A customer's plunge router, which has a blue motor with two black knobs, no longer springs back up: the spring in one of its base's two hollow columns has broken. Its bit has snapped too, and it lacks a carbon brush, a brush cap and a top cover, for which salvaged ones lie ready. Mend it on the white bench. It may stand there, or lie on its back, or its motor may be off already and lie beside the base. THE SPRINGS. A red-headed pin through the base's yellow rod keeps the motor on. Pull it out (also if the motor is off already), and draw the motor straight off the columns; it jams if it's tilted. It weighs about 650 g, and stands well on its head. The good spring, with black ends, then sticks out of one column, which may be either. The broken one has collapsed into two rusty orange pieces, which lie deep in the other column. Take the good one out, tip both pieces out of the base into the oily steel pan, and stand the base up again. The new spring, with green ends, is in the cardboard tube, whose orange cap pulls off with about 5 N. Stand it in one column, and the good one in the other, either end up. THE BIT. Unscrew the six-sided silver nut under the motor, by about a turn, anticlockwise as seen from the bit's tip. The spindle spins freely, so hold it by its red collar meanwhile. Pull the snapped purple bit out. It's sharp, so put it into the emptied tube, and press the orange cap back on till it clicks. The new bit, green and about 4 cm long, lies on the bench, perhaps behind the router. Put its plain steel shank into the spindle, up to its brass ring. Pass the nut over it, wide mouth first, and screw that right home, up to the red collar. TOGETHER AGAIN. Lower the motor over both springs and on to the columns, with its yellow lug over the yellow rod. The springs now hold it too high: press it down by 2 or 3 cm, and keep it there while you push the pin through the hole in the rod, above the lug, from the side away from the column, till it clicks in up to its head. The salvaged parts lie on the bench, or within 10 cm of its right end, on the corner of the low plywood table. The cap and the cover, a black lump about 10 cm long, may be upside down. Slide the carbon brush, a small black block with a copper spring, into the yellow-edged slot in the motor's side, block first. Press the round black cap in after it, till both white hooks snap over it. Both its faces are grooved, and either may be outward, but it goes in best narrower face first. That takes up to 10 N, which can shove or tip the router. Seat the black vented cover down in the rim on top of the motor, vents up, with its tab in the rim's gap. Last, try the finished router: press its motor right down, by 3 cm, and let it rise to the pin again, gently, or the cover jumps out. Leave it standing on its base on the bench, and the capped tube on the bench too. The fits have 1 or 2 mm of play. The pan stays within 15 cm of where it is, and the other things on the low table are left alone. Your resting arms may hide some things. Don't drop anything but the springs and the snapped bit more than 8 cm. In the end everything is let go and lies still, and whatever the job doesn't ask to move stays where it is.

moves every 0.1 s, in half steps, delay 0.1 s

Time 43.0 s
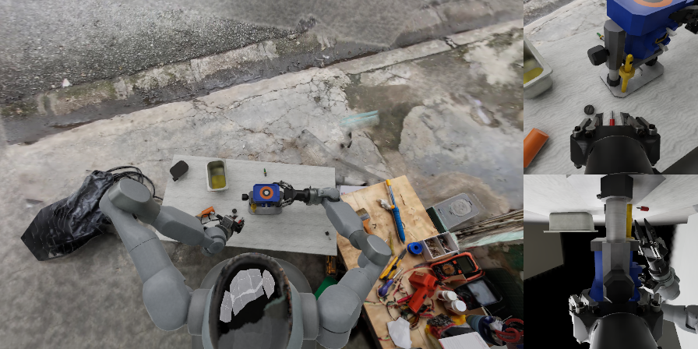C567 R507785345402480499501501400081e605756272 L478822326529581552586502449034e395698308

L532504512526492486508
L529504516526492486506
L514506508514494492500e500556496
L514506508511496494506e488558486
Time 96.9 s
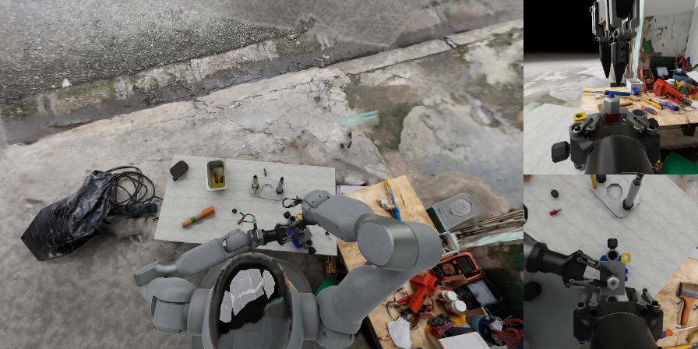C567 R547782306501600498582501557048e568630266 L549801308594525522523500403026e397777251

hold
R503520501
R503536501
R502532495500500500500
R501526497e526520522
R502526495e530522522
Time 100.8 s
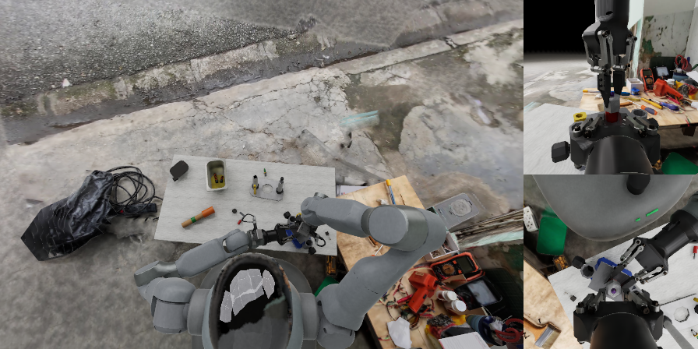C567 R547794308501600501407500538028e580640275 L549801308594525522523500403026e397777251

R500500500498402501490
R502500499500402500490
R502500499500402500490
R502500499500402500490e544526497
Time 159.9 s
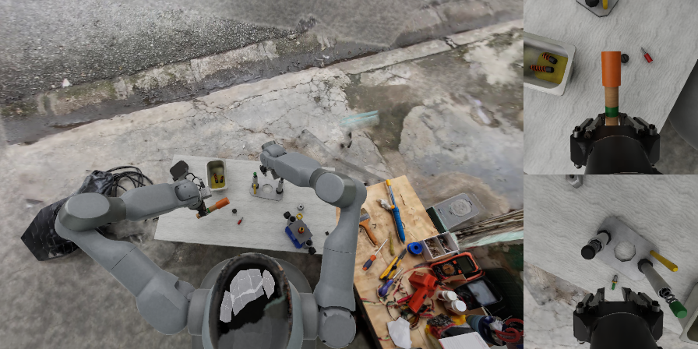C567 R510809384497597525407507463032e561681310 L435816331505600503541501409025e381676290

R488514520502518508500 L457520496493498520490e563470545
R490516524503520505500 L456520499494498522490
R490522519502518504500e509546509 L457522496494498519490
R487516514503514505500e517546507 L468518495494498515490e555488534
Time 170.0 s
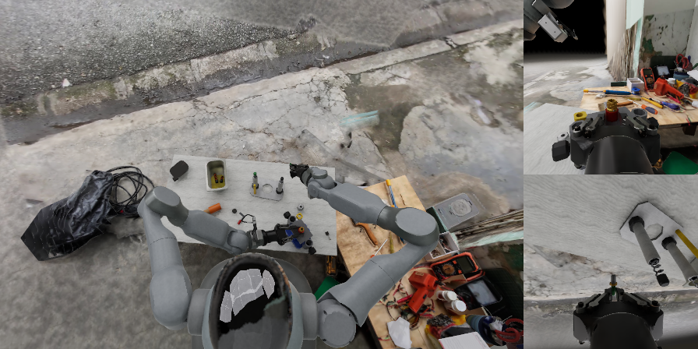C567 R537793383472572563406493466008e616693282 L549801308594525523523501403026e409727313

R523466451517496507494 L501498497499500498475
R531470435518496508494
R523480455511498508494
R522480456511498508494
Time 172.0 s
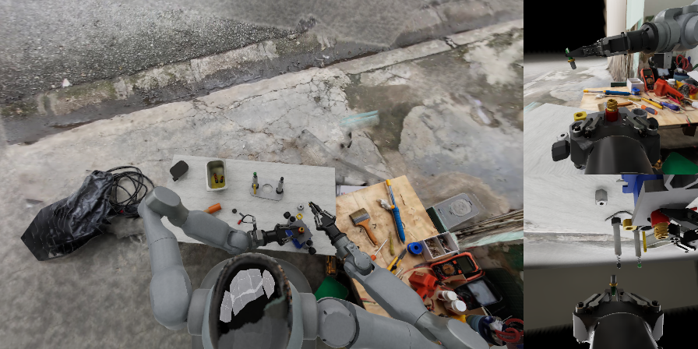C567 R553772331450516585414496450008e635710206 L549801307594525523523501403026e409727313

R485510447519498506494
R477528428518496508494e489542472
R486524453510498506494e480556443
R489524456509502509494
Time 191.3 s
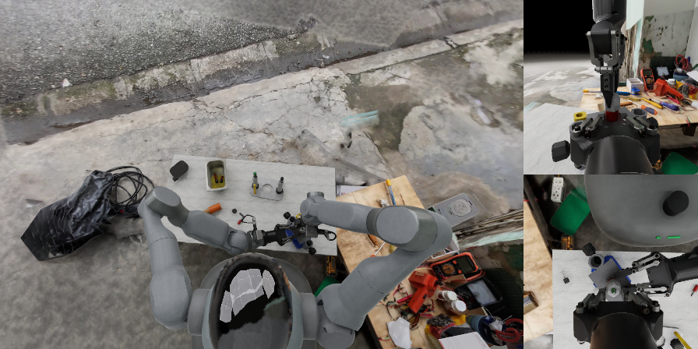C567 R547794308501600500401500513028e585642275 L549801307594525523523501403026e409727313

R498502496500600500490e530518502
R498502496500598500490e546528500
R496502497500600500490
R496502497500600500490
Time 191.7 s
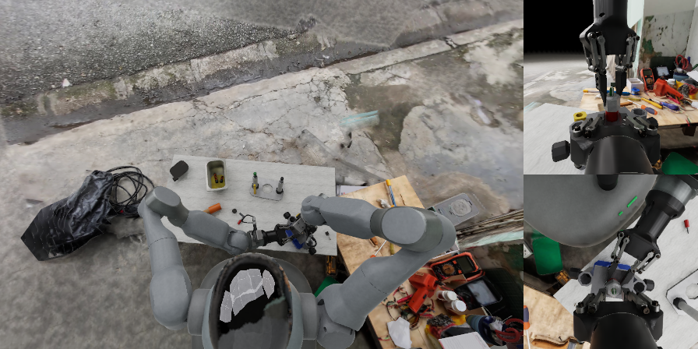C567 R548794307502600500437501578028e589645275 L549801307594525523523501403026e409727313

R496502500501600502490e545532498
R496502500501600502490e548536496
R496502500501600502490
R497502499501598502490
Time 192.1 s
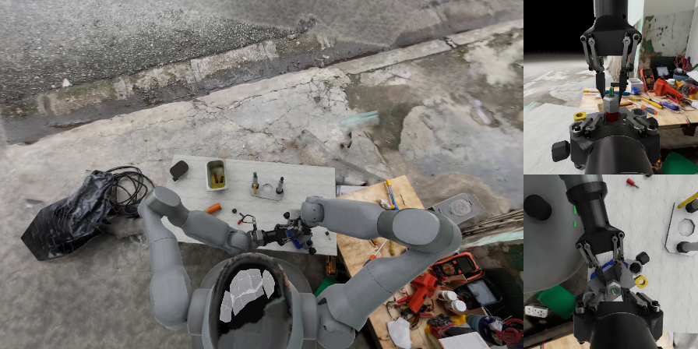C567 R548794307502600499510501600028e596650275 L549801307594525523523501403026e409727313

R497502499501598502490e465474503
R498502501500602500490e450466505
R498502501500610500490
R498502501500616500490
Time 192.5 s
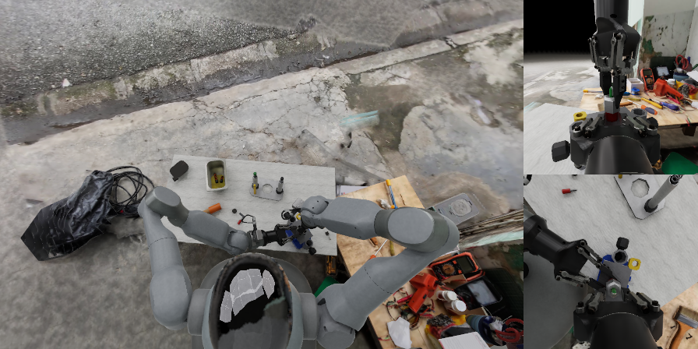C567 R548795306500600498570501571028e592647275 L549801307594525523523501403026e409727313

R498500501502574499490e452474504
R499500503502530499490e468484504
hold
hold
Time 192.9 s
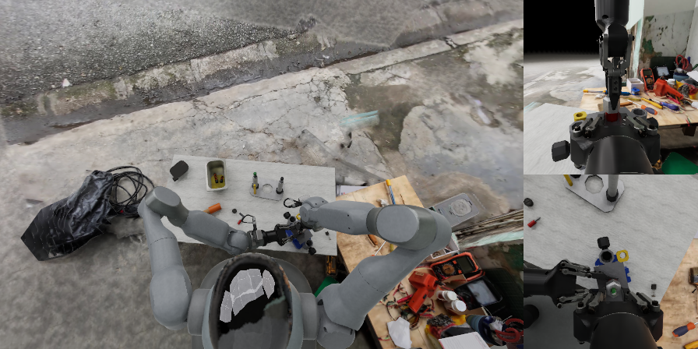C567 R548795305500600499593500537028e585643276 L549801307594525523523501403026e409727312

hold
R498500501500500500524 L500500500500500500521
R498500501500500500524 L500500500500500500521
R498500501500500500518 L500502500501500502518
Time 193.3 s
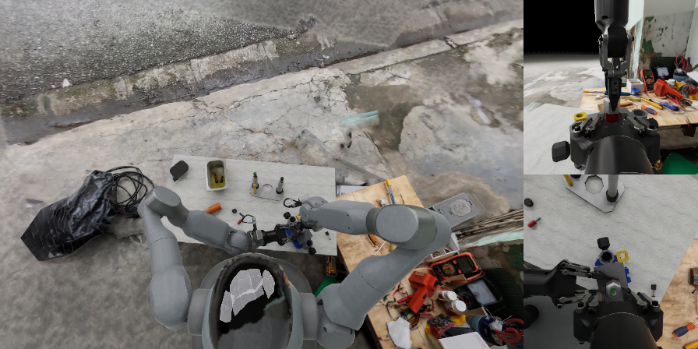C567 R548795305500600499593500537038e585643276 L549801307594524523523501403034e409727313

R497500499500500500505 L499508498501500502506
L499506498
L497508499
L496508500
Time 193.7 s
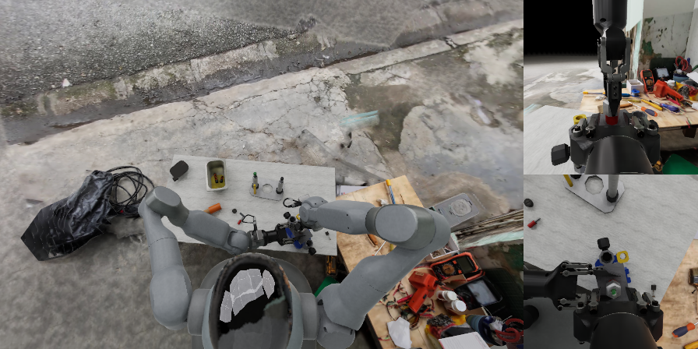C567 R547795306500600499593500537050e585642275 L550800307594524523523501403046e408727312

L496508500
R501472502501500502500 L469498494
R504446503504500503500 L440490487
R502432508506500503500 L429488482
R508458514512498509508e509468441 L430498488493494508500
R513482525521496514508e524484448 L428510498488488516500e427482458
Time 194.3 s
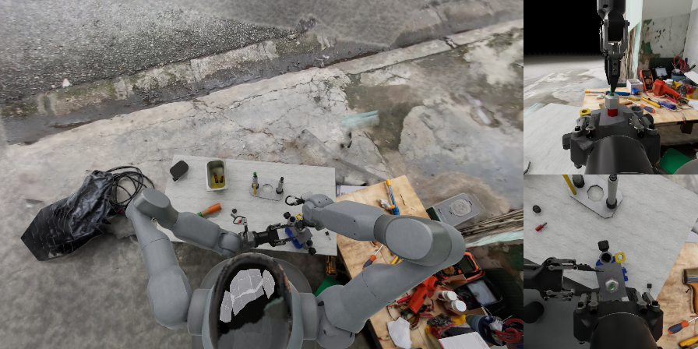C567 R548785307498600503592501538051e587638267 L538799306594525524524501403046e400723309

R519496514516496509505 L441510500489490513500e437490459
R515498515517496514507 L443514504487486514500
R516498525523494517507 L437522510486482519500
R512500514517498514505e535508467 L452514504487488514500
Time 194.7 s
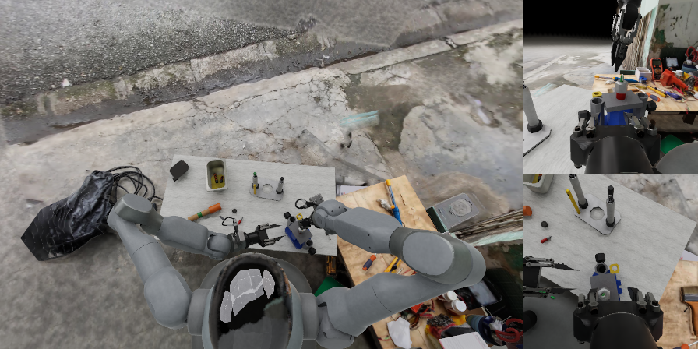C567 R551784313489598517590502543060e594638258 L525802307587538530534497406046e388719302

R511502512517498514507e529510470 L452514504489488513494
R520500523523494513506 L439522509487484518494e458488461
R514502513516498512505 L451518506488486516500e466494466
R512502514516498512508 L454514507489486513500
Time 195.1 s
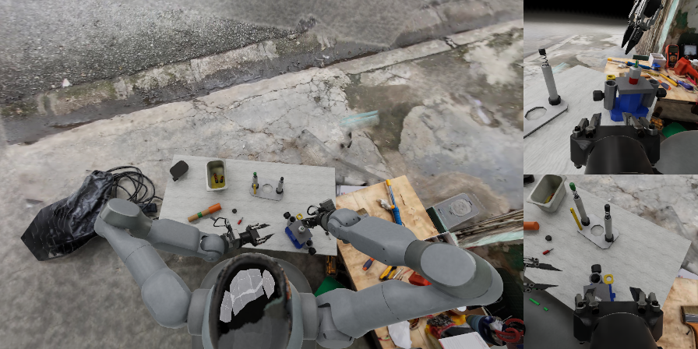C567 R554784317479593531588504547067e603641251 L514806309579550535544493410041e381715296

R515500524522496515507 L440520508487482518500
R514502517516498512500 L449516507490486515500
R516502516516498512507 L452514504491486512500e475496471
R517498527524496514506e551546463 L437524510487480518500e472500465
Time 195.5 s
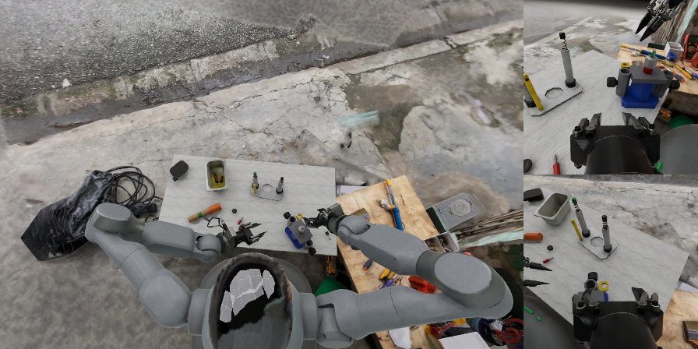C567 R556784322470586542586505551075e612647246 L504809311569561539554492416041e377713291

R517502518517500511500e543540470 L453518505490484515500
R514504517518500513507 L455512506492486511494
R517498527526496513507 L438522507488480516494
R519504517516500509505 L449518507492484514500
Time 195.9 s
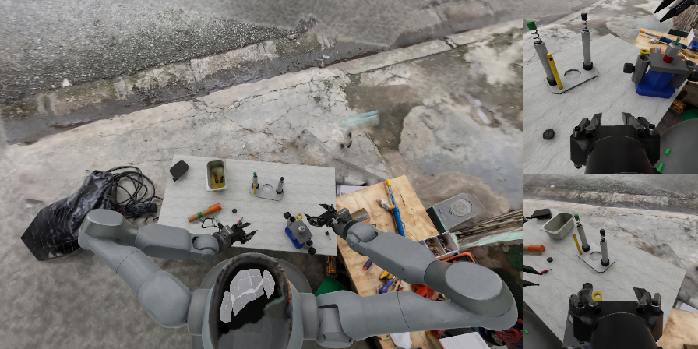C567 R558783327462575554584503555082e619655241 L492813313556571542565493425037e373712287

R520504519516500509507 L454514507492486514500
R517500527525496512506 L439520509489480517500
R520506519517498511505 L453514510493484513500e489508483
R519506517517498511508 L454516507493484513495e490512482
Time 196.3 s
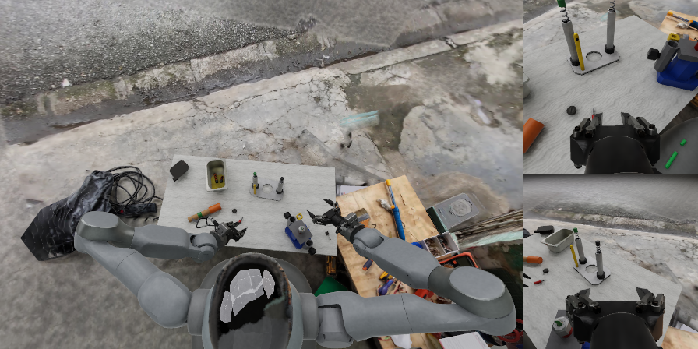C567 R561783332455563563582501557090e625663238 L481816315543579544575496434035e371711284

R519502526523496513506 L438522507489478517495
R519508517516498509500 L453516505492484514500
R514506479515502507500e517534473 L481506503498494505500
R507502442519504510500e513522465 L494502501
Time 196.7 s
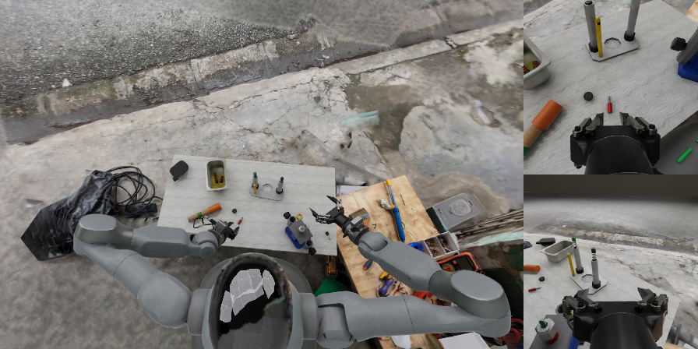C567 R564783335450550570581498559096e630672236 L472819317530584544582500443031e370712283

R504508425516506512500 L497502499
R503516423515506510500 L497504499
R502518424516504509500e517542468 L497504499
R502522424513504511500e518552463 L496502497
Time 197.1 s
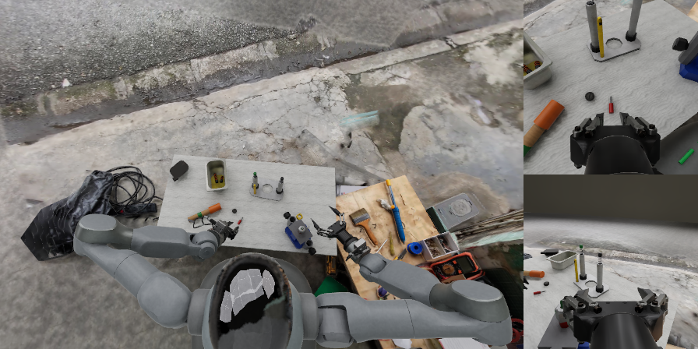C567 R565783322448535578582494557096e632676231 L472819317530584545582501443031e370712283

R499530432512506509500 L498502496
R497542433511504508500 L498502496
R494542435509504509500 L498502496
R489554431507502508500e506582419 L498502496
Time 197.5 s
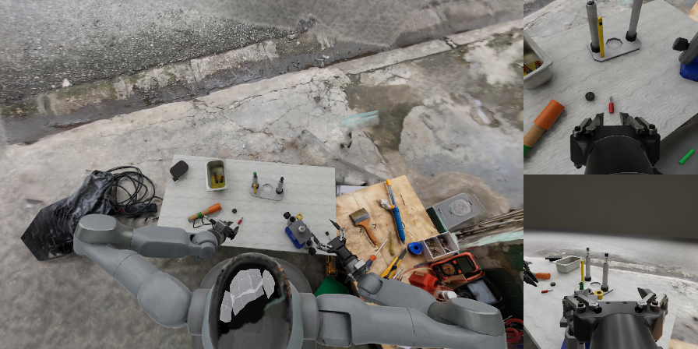C567 R565787311449525582584492554096e635687221 L472819317530584545582501443031e370712283

R477568421501502506500e500588420 L498502496
R475560434505500509500e491596405
R470566428506498511500e473618367
R463580420507498512500e452638342
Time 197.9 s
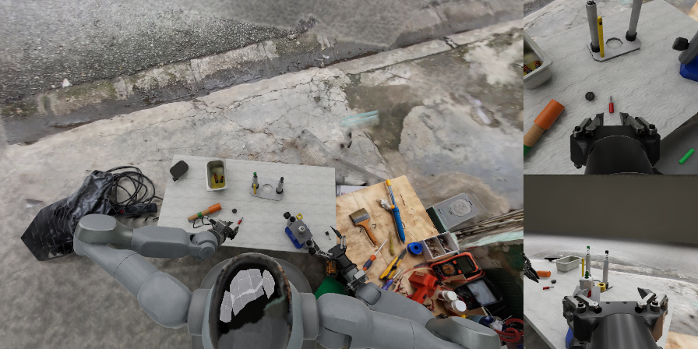C567 R566791304450521584585491552096e634696207 L472819317530584545582501443031e370712283

R454594411508498514500e429662320
R438602411508498519500e401680310
R425612429504498520500e397686345
R426612452499500519500e405666393
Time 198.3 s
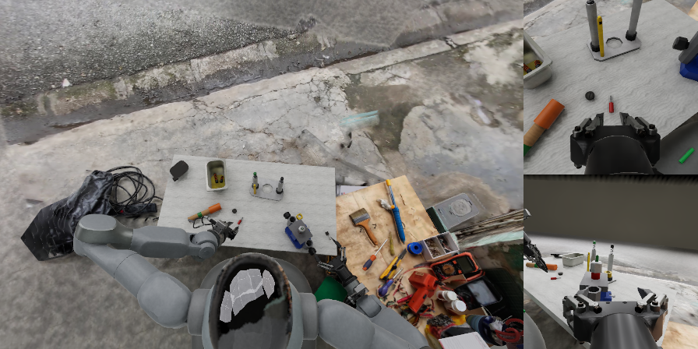C567 R565801293448517584584489554096e626711186 L472819317530584545582501443031e370713283

R453588473498502513500e426612440
R487544489
R494528510496500500500
R491524521493498499500e468536483
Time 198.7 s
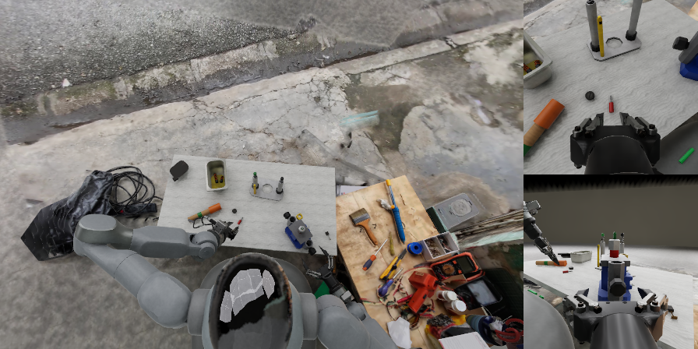C567 R557816288448514584584496553096e613732172 L472819317530584544582501443031e370713283

R490522524e457542476
R499516523497502499500
R498514517
R495510512497498499500e462530480
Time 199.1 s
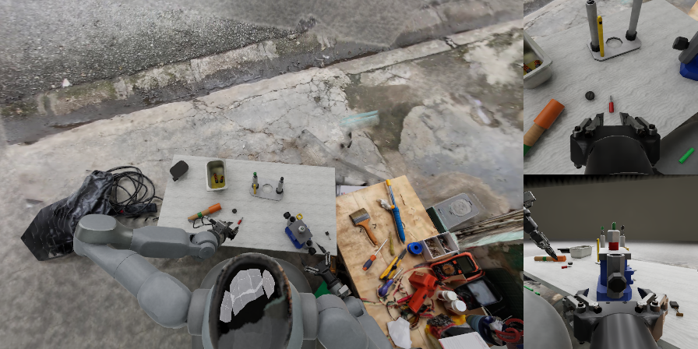C567 R556820292447518583584498554096e608738170 L472819317530584544582501443031e370713283

R496512509e451534472
R503506514
R501508513497502499500
R497510511e471522489
